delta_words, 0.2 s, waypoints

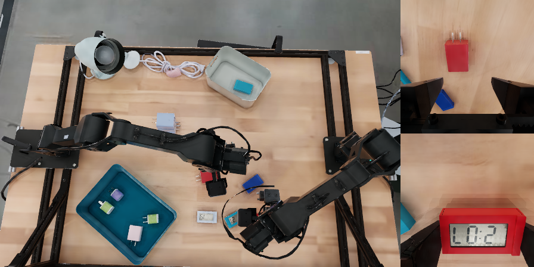R 194 977 12, 0 100 0, 100 0 -3, 60. L 39 927 166, 17 98 3, -17 0 99, 77. Camera 999, 0 96 28, 100 1 0

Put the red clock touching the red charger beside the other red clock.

R down 5 close 40 L right 3 down 2 near 2 ccw 1 open 1
